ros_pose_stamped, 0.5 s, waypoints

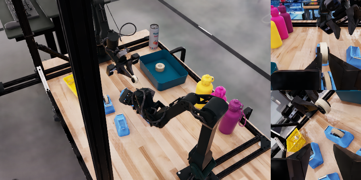R -60 -44 134, 11 92 -37, 69 -34 -64, 35. L -3 75 152, 11 -95 -29, -99 -10 -2, 11. Camera -449 -754 981, 35 62 -70, 87 -49 0
right_pose: {position: {x: -0.0605, y: -0.0440, z: 0.1345}, orientation: {x: -0.777, y: -0.282, z: -0.251, w: 0.503}}
right_gripper: {position: 0.0347}
left_pose: {position: {x: -0.0033, y: 0.0750, z: 0.1520}, orientation: {x: 0.593, y: -0.543, z: 0.447, w: 0.391}}
left_gripper: {position: 0.0107}

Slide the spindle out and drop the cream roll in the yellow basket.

right_pose: {position: {x: 0.0017, y: 0.0325, z: 0.1596}, orientation: {x: -0.744, y: 0.042, z: -0.088, w: 0.662}}
right_gripper: {position: 0.0344}
left_pose: {position: {x: 0.0160, y: 0.0959, z: 0.1615}, orientation: {x: 0.593, y: -0.509, z: 0.477, w: 0.403}}
left_gripper: {position: 0.0002}
